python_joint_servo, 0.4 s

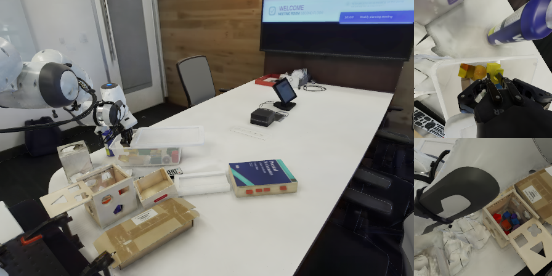R joints 35 80 0 -53 1 150 83, 674 476 66, 22 19 -96, 74 61 29, 28. Camera 81 -511 643, 69 57 -45, 63 -78 -3
arm.servo_j([0.608, 1.399, -0.002, -0.933, 0.017, 2.623, 1.454])
arm.gripper.move(0.028)

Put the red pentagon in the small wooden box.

arm.servo_j([0.612, 1.391, -0.007, -0.941, 0.017, 2.623, 1.456])
